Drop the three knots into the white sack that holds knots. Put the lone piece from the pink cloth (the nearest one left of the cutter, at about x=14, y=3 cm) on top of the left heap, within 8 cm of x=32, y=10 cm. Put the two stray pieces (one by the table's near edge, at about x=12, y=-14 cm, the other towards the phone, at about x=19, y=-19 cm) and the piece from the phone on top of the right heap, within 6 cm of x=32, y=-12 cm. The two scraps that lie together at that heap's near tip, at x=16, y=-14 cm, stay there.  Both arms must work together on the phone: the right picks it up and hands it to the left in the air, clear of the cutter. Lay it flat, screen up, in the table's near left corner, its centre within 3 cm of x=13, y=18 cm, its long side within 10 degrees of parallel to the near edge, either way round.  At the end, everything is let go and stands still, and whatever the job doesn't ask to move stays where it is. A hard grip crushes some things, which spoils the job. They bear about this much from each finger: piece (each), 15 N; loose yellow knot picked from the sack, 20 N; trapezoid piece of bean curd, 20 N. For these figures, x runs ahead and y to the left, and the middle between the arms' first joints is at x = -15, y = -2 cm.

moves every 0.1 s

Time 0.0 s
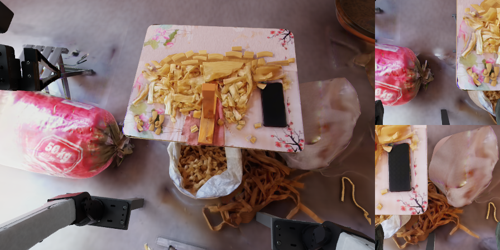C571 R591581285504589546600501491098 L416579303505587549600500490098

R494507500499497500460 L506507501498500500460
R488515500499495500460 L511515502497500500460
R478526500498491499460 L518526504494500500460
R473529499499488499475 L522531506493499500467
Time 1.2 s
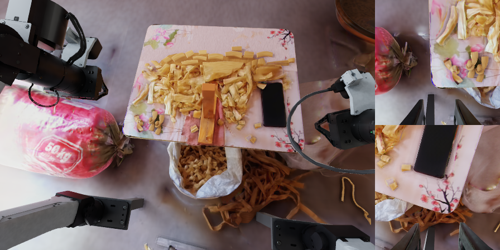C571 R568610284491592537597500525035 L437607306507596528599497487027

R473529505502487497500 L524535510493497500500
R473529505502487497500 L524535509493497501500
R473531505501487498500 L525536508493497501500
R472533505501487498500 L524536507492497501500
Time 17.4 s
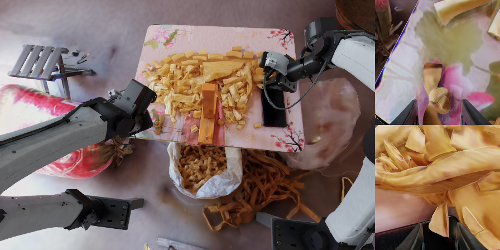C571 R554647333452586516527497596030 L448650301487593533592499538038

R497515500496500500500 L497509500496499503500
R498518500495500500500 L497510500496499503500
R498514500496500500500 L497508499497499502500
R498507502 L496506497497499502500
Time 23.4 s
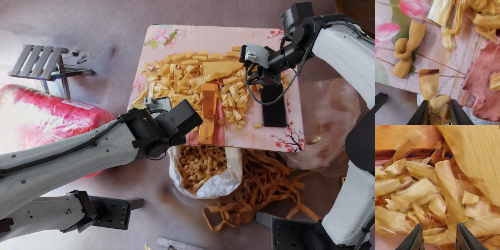C571 R538638333450586511516497599030 L476641289497593537598495520020

R505496500500514501500 L529498474498505503500
R506492503501516501500 L527503472497504506500
R506491506502518502500 L523509470496503507500
R507494506502519501500 L522511471496502508500
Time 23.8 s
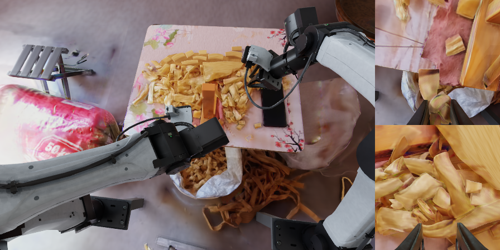C571 R540639330452586516531500595030 L491638280503593536599493509020

R507496506502519501500 L520512471496502508500
R508496507502521502500 L514519478497501508500
R509495507502524502500 L506527485498499507500
R510495507502526502500 L496525492498498507500
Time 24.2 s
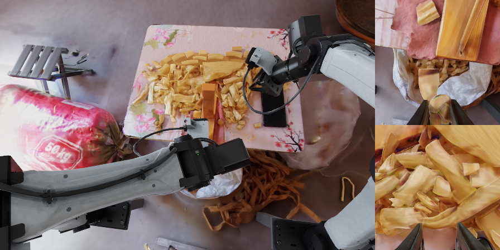C571 R542640328456587523550503587030 L498641272502594534600496505020

R510494508503528502500 L494519497499497506500
R510493509503528502500 L493513499500498505500
R510494509503528503500 L492512500500498504500
R509494509504528503500 L492512501500498505500
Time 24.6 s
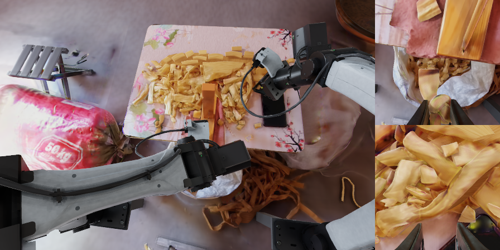C571 R546640327463587532571504570030 L498642272501594534600497506019

R509494509504528503500 L492512500499498505500
R509494508504528502500 L491511499499499505500
R509493510505528502500 L493508499499499503500
R508493509505528502500 L495504499
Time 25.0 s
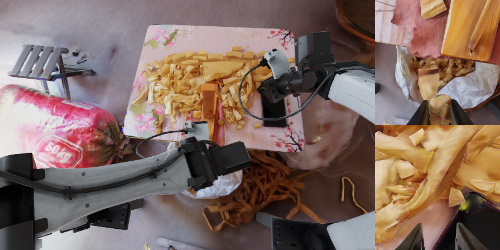C571 R550641326472587541587505548030 L497645272498594534600500507019

R506493508506527503500 L497502500
R504492509506520502500
R505492509506520502500
R505492510506521502500
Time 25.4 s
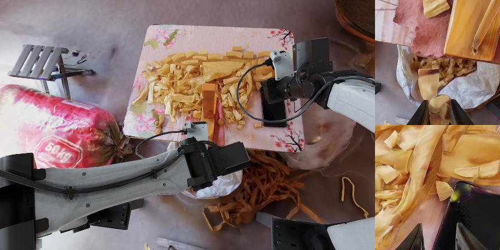C571 R552641325479586546595506531030 L497645272498594533600500507019

R503493508505517501500
R502493508505515501500
R502492508506513501500
R501492508506509501500
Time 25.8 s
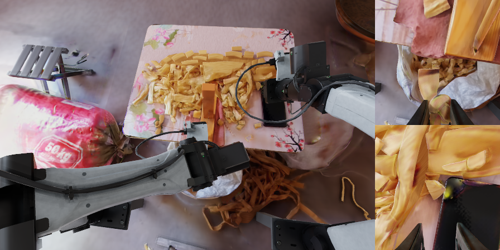C571 R553642325486586549599507514030 L497645272497594533600500507019

R500492508505506500500
R498491509505503500500
R497491509505501500500
R496491509505500500500
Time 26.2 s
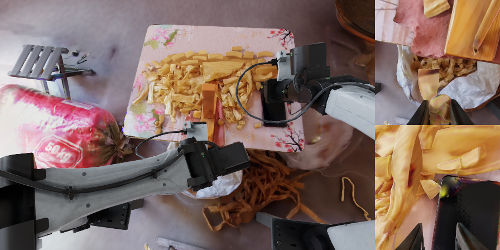C571 R554642325488586550599508511030 L497645272497594533600500507019

R496491509505500499500
R497492508505500499500
R498493507504500500500
R499494505
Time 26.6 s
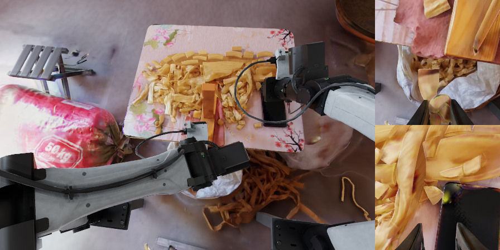C571 R553641326488584553599507511030 L497645272497594533600500507019

R500496503
R500498502
hold
hold
R501499501501498499500 L500500499500500500512
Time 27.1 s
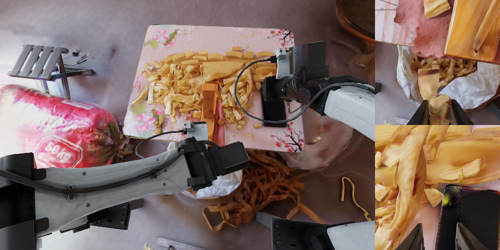C571 R553640327488584554599507511030 L497645272497594533600500507019

R501499501501496498500 L500500499500500500512
R501499501503492497500 L500500499500500500508
R501500501504487495500
R501500500505484494500 L495494504502502498500
